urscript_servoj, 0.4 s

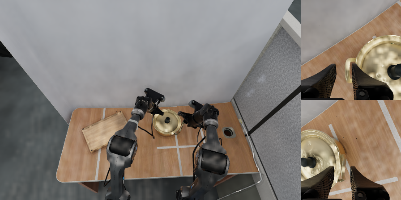R joints -19 98 -71 20 59 -1, 357 -196 122, 26 25 -93, -39 -86 -34, 27. L joints -20 108 -88 -8 43 20, 456 -15 121, 39 -26 -89, -55 -83 0, 26. Camera -83 32 998, 57 -3 -82, -4 -100 1
servoj([-0.3261, 1.7083, -1.2307, 0.3533, 1.0292, -0.0125]) # right
rq_move(186) # right
servoj([-0.3461, 1.8837, -1.5359, -0.1391, 0.7572, 0.3574]) # left
rq_move(189) # left

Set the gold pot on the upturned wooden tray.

servoj([-0.2955, 1.7582, -1.1381, 0.3896, 0.8847, -0.0345]) # right
rq_move(195) # right
servoj([-0.3533, 1.9276, -1.4603, -0.1576, 0.6328, 0.3778]) # left
rq_move(194) # left
